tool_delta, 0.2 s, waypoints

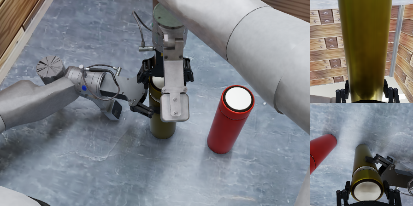R 24 632 389, -1 100 2, -100 -1 -5, 68. L 20 698 393, 96 -9 -26, 26 -1 97, 65. Camera 865, 1 88 47, 100 -1 0

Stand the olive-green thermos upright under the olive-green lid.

R500500507500502499459 L500500500500500500459
